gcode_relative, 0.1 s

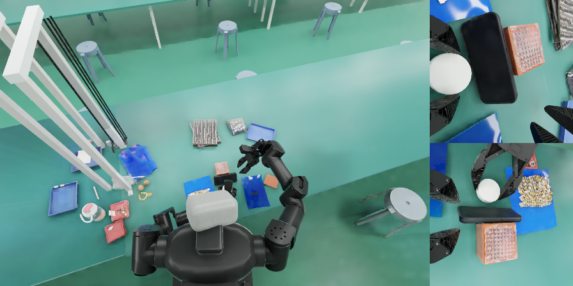R 515 -182 125, -17 50 -85, 98 19 -9, 40. L 428 -105 26, 70 -10 -71, -13 -99 1, 63. Camera -81 -15 1375, 54 -1 -84, -1 -100 0

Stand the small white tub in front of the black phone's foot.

T1 G91 G1 X0.0 Y0.0 Z0.0 A0.0 B0.0 C0.0 S39.8
T2 G91 G1 X0.7 Y-0.3 Z-1.3 A0.0 B0.0 C0.0 S22.7
